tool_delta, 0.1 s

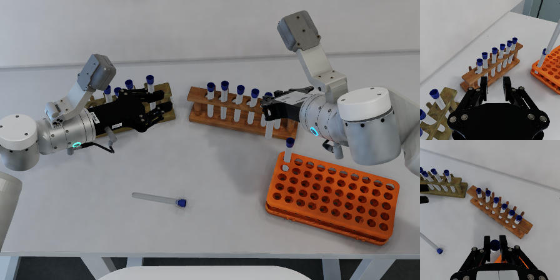R 87 633 508, -33 64 69, 90 0 44, 14. L -106 687 550, 82 25 51, 53 0 -85, 23. Camera 878, -2 83 56, 100 3 0

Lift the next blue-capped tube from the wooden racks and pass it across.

R489513490501500500486 L483478487504499499501
